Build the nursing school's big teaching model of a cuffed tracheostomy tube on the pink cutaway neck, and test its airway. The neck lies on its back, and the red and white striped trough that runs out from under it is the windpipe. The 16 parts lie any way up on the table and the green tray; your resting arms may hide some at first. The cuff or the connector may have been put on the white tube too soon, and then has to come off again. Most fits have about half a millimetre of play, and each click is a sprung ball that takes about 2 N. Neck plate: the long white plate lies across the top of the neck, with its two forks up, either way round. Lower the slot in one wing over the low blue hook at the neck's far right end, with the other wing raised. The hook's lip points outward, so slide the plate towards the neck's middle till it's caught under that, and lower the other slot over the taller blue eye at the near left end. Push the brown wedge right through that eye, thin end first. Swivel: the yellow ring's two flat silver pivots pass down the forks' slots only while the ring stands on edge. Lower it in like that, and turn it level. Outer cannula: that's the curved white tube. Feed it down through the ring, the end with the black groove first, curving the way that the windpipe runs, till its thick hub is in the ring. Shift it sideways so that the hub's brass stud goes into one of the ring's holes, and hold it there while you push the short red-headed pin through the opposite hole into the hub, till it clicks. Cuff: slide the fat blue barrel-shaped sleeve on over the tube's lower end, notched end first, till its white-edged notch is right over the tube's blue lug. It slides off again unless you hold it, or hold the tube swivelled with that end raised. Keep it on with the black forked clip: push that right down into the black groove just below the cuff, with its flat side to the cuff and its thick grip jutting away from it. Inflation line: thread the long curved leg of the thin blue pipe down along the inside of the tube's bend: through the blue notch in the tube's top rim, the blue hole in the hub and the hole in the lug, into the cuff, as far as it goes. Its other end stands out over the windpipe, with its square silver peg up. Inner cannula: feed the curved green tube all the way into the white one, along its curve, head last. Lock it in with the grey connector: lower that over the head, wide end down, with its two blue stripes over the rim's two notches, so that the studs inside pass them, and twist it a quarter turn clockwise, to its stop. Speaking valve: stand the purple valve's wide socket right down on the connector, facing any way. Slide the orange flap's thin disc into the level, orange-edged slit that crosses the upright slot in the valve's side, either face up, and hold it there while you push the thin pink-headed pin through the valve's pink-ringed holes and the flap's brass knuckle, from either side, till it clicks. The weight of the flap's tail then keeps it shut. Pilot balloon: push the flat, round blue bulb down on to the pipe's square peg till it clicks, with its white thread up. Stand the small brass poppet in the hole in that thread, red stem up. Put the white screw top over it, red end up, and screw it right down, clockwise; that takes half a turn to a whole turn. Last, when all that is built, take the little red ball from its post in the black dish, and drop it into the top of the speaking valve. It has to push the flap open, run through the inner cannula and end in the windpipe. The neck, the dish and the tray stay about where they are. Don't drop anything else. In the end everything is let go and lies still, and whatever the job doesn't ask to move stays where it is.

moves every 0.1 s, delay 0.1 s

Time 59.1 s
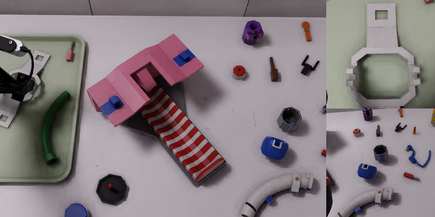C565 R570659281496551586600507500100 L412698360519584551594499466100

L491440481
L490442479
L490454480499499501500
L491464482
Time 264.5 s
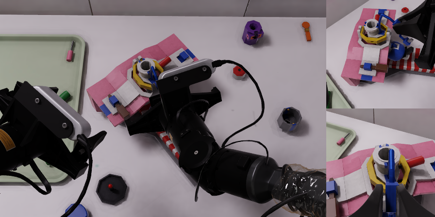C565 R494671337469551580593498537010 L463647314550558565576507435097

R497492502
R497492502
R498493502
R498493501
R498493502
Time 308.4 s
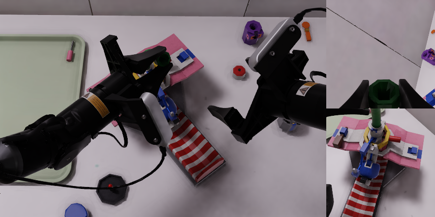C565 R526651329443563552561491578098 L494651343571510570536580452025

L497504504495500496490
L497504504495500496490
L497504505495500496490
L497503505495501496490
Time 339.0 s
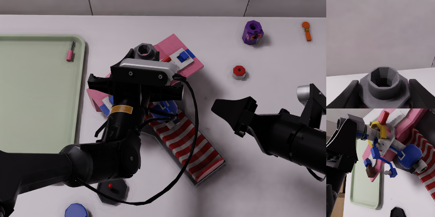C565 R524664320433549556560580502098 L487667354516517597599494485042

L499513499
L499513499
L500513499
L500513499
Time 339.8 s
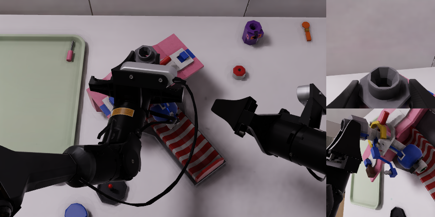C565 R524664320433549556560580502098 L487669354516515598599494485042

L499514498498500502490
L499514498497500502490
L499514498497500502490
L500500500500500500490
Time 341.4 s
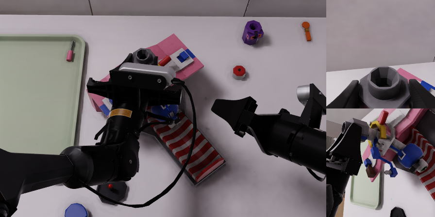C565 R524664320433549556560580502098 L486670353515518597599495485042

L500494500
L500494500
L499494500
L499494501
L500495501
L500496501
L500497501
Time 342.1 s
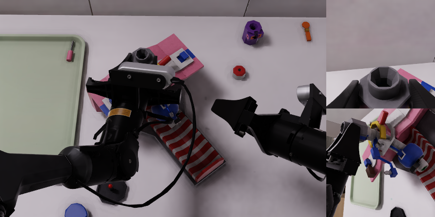C565 R524664320433549556560580502098 L486669353515518597599495486042

L500498501
L500498501
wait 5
L501499499
hold
L500500498
L501500498
L501501498
L501502498
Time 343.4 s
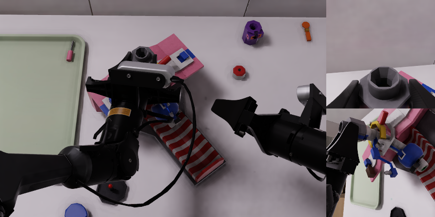C565 R524664320433549556560580502098 L486669353515518597599494486042

L501503498
L501503498
L502504498
L502505498
L502506498
L502506499
L502507499
L502508499
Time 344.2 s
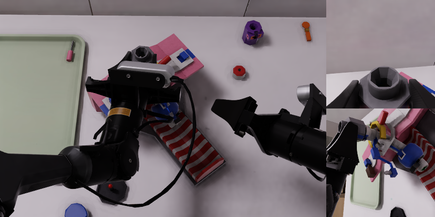C565 R524664320433549556560580502098 L486668353514517597599494486042

L502508499
L502508499
L502507499
L502507498
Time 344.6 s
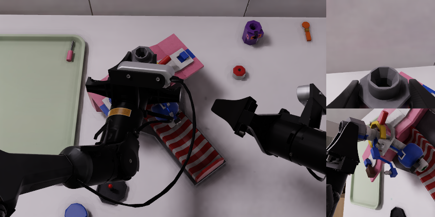C565 R524664320433549556560580502098 L486669353514517597599494486042

L501506498
L501505498
L501504498
L501504498
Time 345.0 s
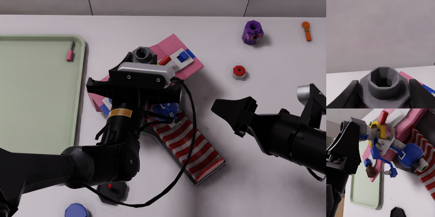C565 R524664320433549556560580502098 L486669353514517598599494486042

L501504498
L501504499
L500503499
hold
hold
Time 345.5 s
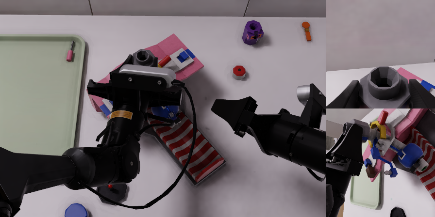C565 R524664320433549556560580502098 L486670353515518597599495486042

hold
L500500501500501500490
L501501501500501501490
L501503502499501502490
L500503502
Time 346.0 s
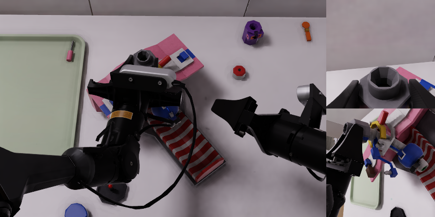C565 R524664320433549556560580502098 L487671353516518597599495485042

L501504503
L501504503499500502490
L501503503
L501502503
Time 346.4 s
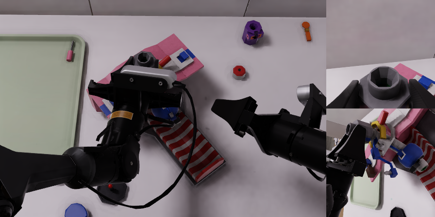C565 R524664320433549556560580502098 L487672353516519597599496485042

L500502503
L500501502
L500501502
L500501502
L500501502
L500501502
hold
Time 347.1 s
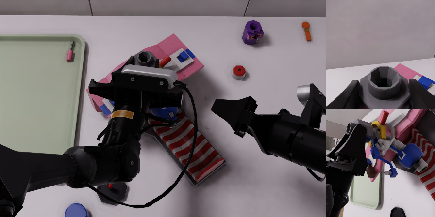C565 R524664320433549556560580502098 L487672353516519597599497484042

hold
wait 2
L500500500500503499490
L500499500500506499490
L500499499500509499490
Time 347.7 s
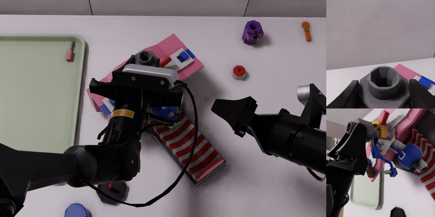C565 R524664320433549556560580502098 L487672354517519597599497483042

L500499498500511500490
L500499498500513500490
L500499498500515500490
L499499498499516500490
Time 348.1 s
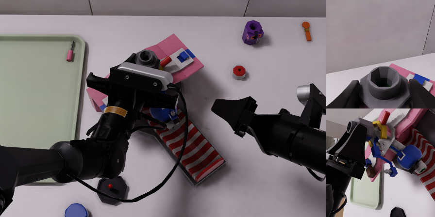C565 R524664320433549556560580502098 L487672354529519594596498471042

L499498497499517499490
L499498497499518499490
L499498497500518499490
L499499497500518500490
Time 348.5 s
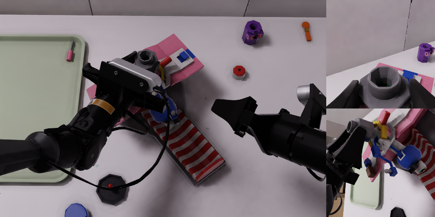C565 R524664320433549556560580502098 L487672354547520586588498453042

L499500497500518500490
L500499497499518500490
L500499497499518500490
L500499497499519500490
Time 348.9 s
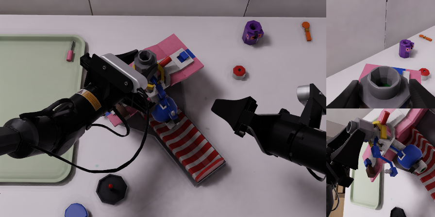C565 R524664320433549556560580502098 L486672353563520575577498436042

L501499497500519499490
L501499497500518499490
L501498497500516499490
L500499497500514499490
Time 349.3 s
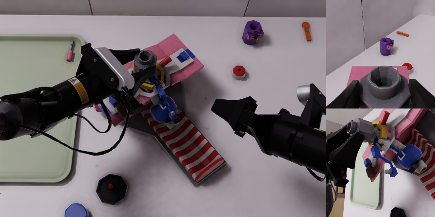C565 R524664320433549556560580502098 L486672353577521560562498421042

L500499498499512499490
L501498498499507499490
L500498498499504499490
L500498498
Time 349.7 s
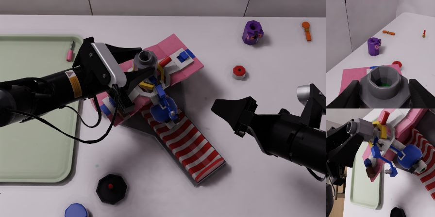C565 R524664320433549556560580502098 L486672353583521551552499415042

L500498498
L501498498
L501498498
L500498498
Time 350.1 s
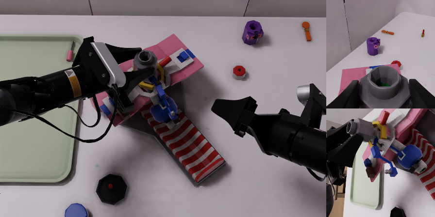C565 R524664320433549556560580502098 L486672353584521550552498414042

L500499499
L501499499
hold
hold
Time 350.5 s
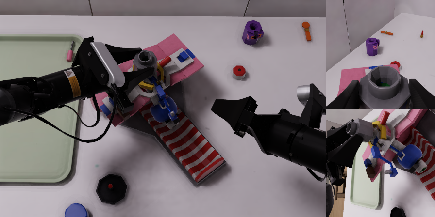C565 R524664320433549556560580502098 L486672353584521550551498414042

hold
L501499500500500499521
L501499500500501500521
L501499500500493500513
L501499500501485500500
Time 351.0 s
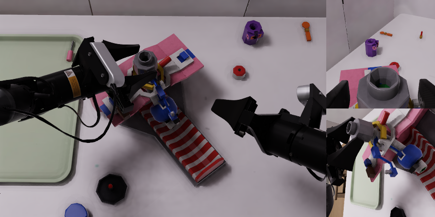C565 R524664320433549556560580502098 L486672353584520550552497414060

L499499500502479500500
L498496502502476501500
L497496503502475501500
L497496503501474500500
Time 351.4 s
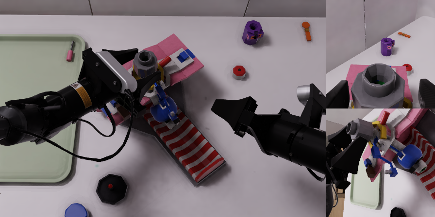C565 R524664320433549556560580502098 L487673352572520567569496427060

L496497502500475500500
L496498502500475500500
L496498501500475501500
L496498500500476501500
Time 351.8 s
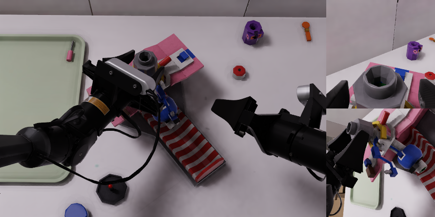C565 R524664320433549556560580502098 L487673353550520584586497449060

L497497502500478500500
L498497503501480500500
L499498502501487500500
L500498501501493501500
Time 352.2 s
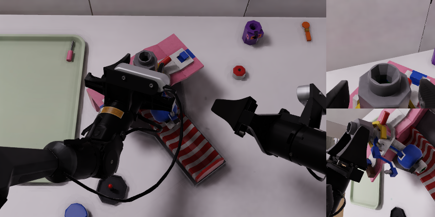C565 R524664320433549556560580502098 L487673353528520594596497472060

L501498500
L503497500
L503497500
L504497500
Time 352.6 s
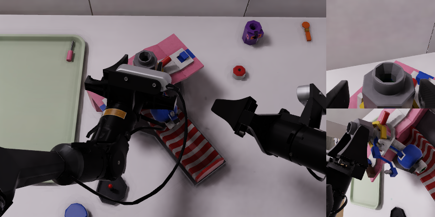C565 R524664320433549556560580502098 L486673353524520595597498476060

L503498500
L502499500
hold
hold
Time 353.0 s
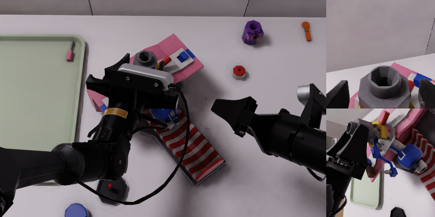C565 R524664320433549556560580502098 L487672353524519595597498475060

hold
L500500500500500500471
L500500500500500500471
L500500500500500500484
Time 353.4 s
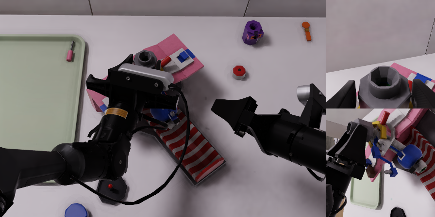C565 R524664320433549556560580502098 L487672353524519595597498476045

L500500500500500500491
L500500500500500500491
L500500500500500500491
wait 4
L500499500500506499490
L499499500500511499490
L499500500500516500490
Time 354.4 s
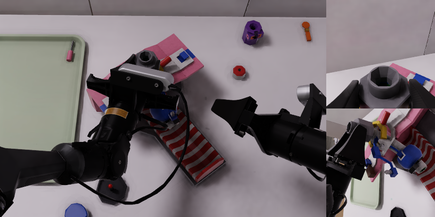C565 R524664320433549556560580502098 L487672353527519594596498473042

L499500498499518500490
L499500498499519500490
L499500498499519500490
L499500498499519500490
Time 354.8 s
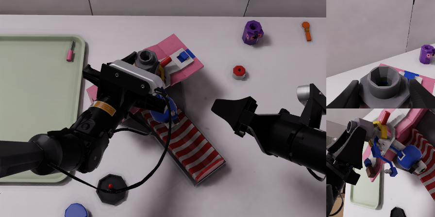C565 R524664320433549556560580502098 L487672353545519587589498454042

L499501498499518501490
L499501498499517501490
L499500498499516501490
L499500499499515500490
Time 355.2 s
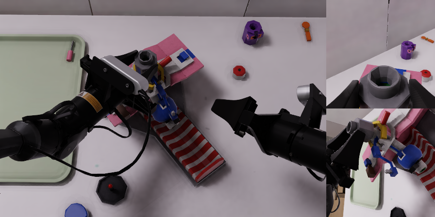C565 R524664320433549556560580502098 L486672353562519576578498438042

L499501499499514500490
L500501499500512500490
L500500499500510500490
L499500499499509500490
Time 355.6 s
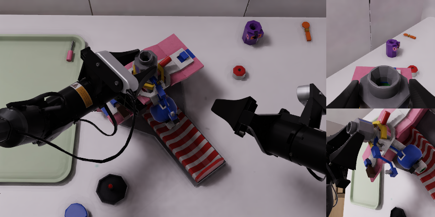C565 R524664320433549556560580502098 L486672353572519566568499426042

L499500499499508500490
L499500499499508499490
L499500499499508499490
L499500499499507499490
